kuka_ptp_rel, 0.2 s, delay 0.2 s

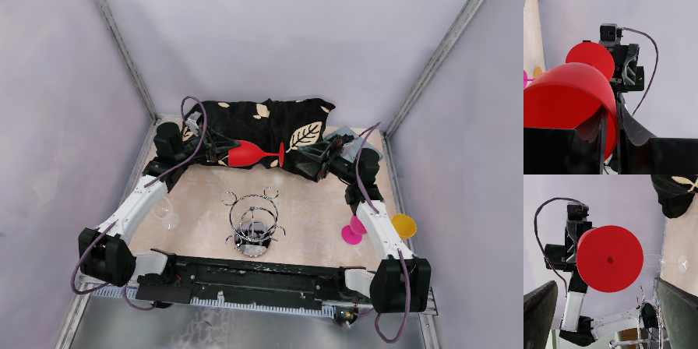R joints 6 69 50 15 -49 81, 319 -124 336, 57 82 -4, 4 -7 -100, 89. L joints -13 72 61 8 45 -85, 320 82 375, 53 -85 -5, -1 -6 100, 6. Camera -179 -30 1000, 54 3 -84, 8 -100 1

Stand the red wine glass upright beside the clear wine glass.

R: PTP_REL {A1 -1.37, A2 -2.59, A3 0.64, A4 -3.14, A5 -1.56, A6 -4.09}
R: GRIP(89.0)
L: PTP_REL {A1 3.42, A2 -0.29, A3 1.73, A4 -7.75, A5 -1.23, A6 6.41}
L: GRIP(0.0)
